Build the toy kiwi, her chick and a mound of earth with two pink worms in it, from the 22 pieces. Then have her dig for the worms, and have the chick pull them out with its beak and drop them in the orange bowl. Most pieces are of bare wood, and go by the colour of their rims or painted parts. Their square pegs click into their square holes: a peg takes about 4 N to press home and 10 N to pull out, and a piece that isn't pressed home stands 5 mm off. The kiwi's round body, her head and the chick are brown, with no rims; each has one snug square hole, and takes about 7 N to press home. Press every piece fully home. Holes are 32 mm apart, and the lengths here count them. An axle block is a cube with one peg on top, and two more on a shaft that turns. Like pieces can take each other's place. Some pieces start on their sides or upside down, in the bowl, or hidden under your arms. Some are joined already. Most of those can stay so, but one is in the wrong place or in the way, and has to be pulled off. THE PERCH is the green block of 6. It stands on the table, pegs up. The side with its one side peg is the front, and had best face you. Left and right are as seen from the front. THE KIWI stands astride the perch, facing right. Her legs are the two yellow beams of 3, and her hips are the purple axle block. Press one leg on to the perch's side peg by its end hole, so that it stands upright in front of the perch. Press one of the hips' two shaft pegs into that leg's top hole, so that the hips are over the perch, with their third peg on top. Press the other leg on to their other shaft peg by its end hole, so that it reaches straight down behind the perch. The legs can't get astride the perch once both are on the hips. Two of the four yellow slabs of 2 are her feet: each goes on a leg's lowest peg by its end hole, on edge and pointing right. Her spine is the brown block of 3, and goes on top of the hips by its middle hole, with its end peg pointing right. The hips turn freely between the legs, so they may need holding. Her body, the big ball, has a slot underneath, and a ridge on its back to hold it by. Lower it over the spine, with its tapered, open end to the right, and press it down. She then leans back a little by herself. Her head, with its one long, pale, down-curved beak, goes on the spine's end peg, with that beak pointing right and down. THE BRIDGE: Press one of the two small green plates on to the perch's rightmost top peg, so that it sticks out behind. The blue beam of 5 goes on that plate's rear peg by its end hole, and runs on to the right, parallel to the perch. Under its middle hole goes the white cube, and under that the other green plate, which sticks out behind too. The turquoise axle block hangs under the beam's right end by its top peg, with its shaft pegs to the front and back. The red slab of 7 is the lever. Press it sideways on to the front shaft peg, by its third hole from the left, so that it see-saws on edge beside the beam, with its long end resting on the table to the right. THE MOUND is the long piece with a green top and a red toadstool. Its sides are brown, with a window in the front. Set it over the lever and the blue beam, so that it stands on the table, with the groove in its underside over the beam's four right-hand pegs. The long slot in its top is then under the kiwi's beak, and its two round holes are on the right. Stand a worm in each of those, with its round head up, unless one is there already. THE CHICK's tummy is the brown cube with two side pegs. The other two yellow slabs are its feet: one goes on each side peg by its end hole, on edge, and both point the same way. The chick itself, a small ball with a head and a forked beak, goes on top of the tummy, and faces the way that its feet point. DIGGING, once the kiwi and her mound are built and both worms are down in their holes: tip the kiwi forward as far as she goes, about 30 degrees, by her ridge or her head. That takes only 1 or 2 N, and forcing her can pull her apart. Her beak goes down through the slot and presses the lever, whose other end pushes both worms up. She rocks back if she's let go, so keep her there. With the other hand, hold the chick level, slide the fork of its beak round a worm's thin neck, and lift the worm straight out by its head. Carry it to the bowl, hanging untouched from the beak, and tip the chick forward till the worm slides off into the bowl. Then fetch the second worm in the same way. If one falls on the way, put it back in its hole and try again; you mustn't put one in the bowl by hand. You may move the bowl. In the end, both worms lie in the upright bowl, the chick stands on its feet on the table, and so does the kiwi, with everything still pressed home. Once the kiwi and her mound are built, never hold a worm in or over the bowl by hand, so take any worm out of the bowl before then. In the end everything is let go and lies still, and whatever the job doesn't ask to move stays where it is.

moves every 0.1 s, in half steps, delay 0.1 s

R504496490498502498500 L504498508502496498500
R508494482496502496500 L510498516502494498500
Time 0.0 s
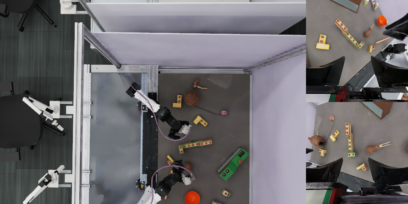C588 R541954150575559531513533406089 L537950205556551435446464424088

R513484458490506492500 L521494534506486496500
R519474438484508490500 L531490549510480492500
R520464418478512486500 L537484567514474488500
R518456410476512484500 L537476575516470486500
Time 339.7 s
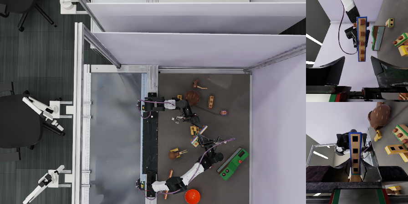C588 R567949208471510595502599490031 L567946219531491405503600491088

R480480494 L502506500
R480480494 L502506500
R480480494 L502506500
R482480494 L500504500
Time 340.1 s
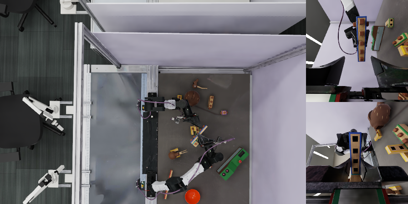C588 R567949208471510595501599490031 L567947219531491405502600491088

R482480494
R480478494
R480478494
R482478494
R480478494
R482478494
R482478494
R482478494
R482478494
R482478494
R482478494
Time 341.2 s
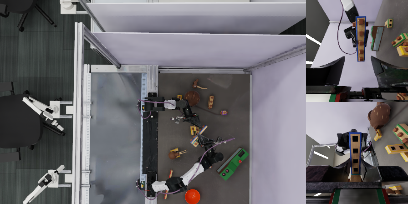C588 R566949208471510595501599490031 L567947219531491405501600491088

R482480494
R486482496
R490490496
R496502498
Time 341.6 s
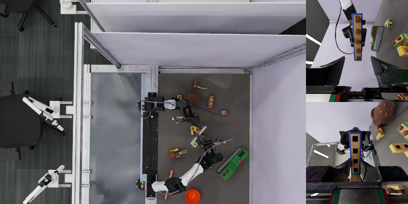C588 R565946207469509595502600491031 L567947219531491405501600491088

R498508500
R498510500
R500510500
R500510500
R500508500
R498508500
R500508500
R500508500
R500510500
R500508500
R500508500
R500508500
R500510500
R500510500
R500508500
R500508500
R498508500
R500510500
R500508500
R500508500
R498510500
R500508500
R500508500
R498508500
R500508500
R500508500
R500508500
R500508500
R500508500
R498508500
R500508500
R500508500
R500508500
R500508500
R500508500
R500508500
R500506500
R500504500
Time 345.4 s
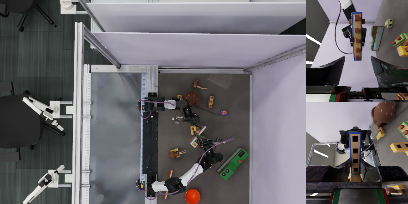C588 R564946207469509595502600491031 L567947219531491405501600491088

hold
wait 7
L504498496498500498479
L508498492498500498479
L508498490498500498484
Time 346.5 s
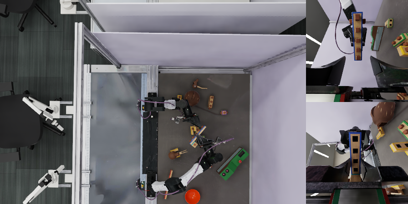C588 R564946207469509595501600491031 L567947219531491405502600491076

L512502488
L512500482496502498500
L514500478
L516496476
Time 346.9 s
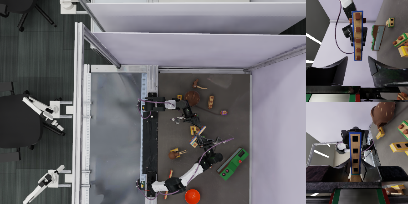C588 R564946207469509595501600491031 L568948218532490406502599490067

L516490478496502494500
L516484478498500492500
L518486478498500492500
L518482476498500492500
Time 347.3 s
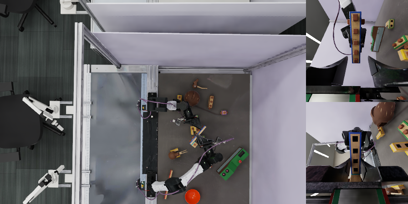C588 R564946207469509595501600491031 L568949215531489406501599489067

L518484476500500494500
L520488476
L518492480
L518490480
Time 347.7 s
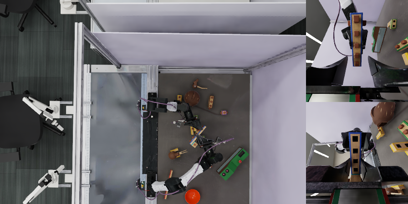C588 R564946207469509595501600491031 L569948212532488406502599488067

L516490480
L516488478
L514488482
L512488488
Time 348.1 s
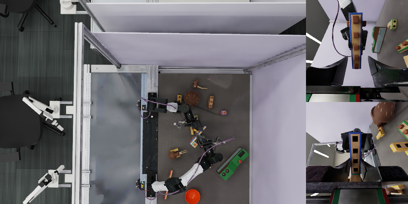C588 R564946207469509595501600491031 L570948211532489406502599489067

L512490492
L510490492
L508488492500502494500
L508488492500502494500
L508488490500502494500
L508490490500504494500
L508490490500504494500
L508490490500504494500
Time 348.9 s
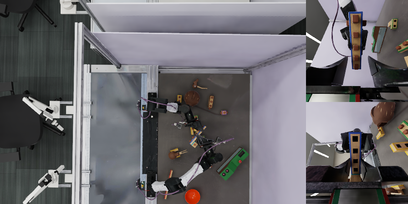C588 R564946207469509595501600491031 L571948210533489406501599489067

L506486490500504494500
L506484490500504494500
L504486492500504494500
L502492492
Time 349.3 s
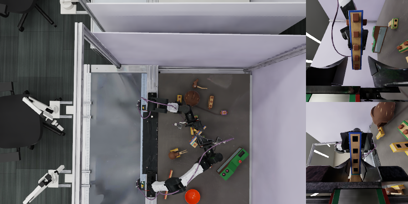C588 R564946207469509595501600491031 L571947210533489406502599489067

L502492492
L502492492
L502492492
L502492492
L502492492
L500494492
L498496494
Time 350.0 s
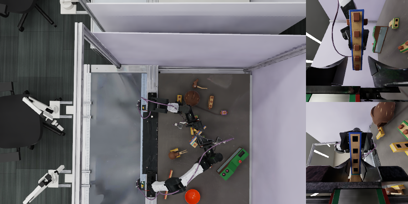C588 R564946207469509595501600491031 L572947210532488406503599488067

L496498496
hold
hold
L498498498500502498460
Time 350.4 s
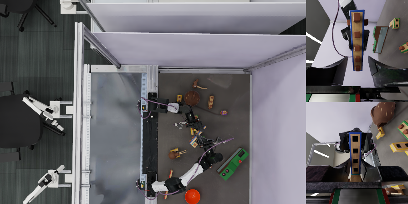C588 R564946207469509595501600491031 L572946209532488406503599488067

L498500498500502498460
L498500498500500500460
L498498500500500500469
L498498500500500500469
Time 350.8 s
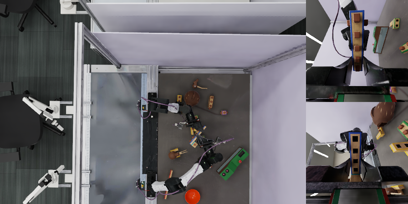C588 R564946207469509595502600491031 L572946209531488406504599488031

L498498500500500500469
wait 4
R500500498500500500540
R498498498500500500540
R498498498500500500540
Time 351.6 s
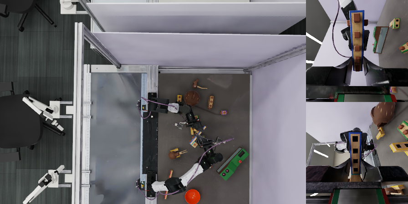C588 R564946207469509595502600491049 L572946209531488406504599488031

R498498498500500500516
R498498498500500500511
R498498498500500500507
R500498492
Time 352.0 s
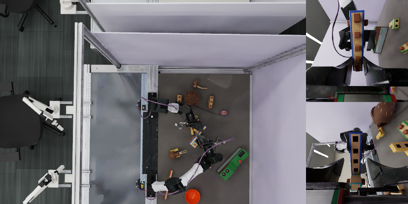C588 R564946207469509595501600491080 L572947209531488406503599488031

R504496486
R509494472
R515494458
R523494450496506498500
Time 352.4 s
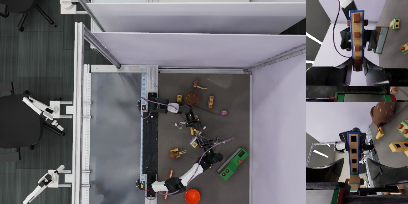C588 R564947206469510594501599490081 L572946209531488406504599488031

R535492443494510494500
R543494453490520490500
R549492467486526484500
R556494479480532478500
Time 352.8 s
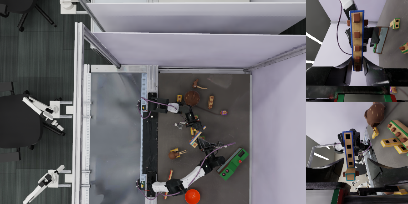C588 R568951200474514595500599486081 L572946209531488406504599488031

R564496485476538474500
R572498481473540473500
R576500475469544473500
R579502466467544473500
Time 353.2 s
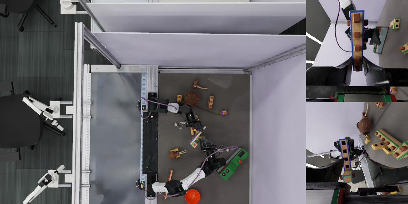C588 R575955199489527596504596473081 L572946209531488406504599488031

R579502460467544473500
R579500452465542471500
R579498446463540471500
R577496441461540471500
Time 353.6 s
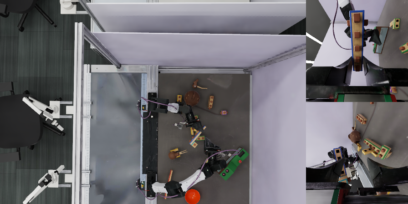C588 R584960195510543590506590457081 L572946209531488406504599488031

R573492437461538473500
R565484433461538473500
R561474431461538473500
R553456433459536471500
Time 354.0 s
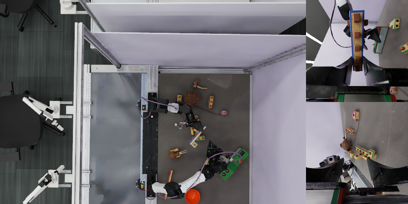C588 R591964188527557578505580440081 L572946209531488406504599488031

R547440433459536471500
R539426435459536469500
R529420433461536471500
R521424432459534473500
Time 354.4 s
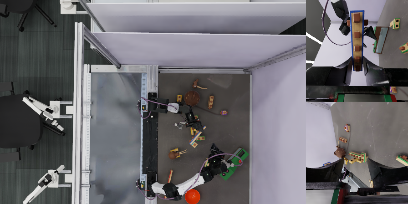C588 R597961180544566560502567425081 L572946209531488406504599488031

R515428436459534473500
R513456440458534475500
R513484440458534477500
R515522446460532477500
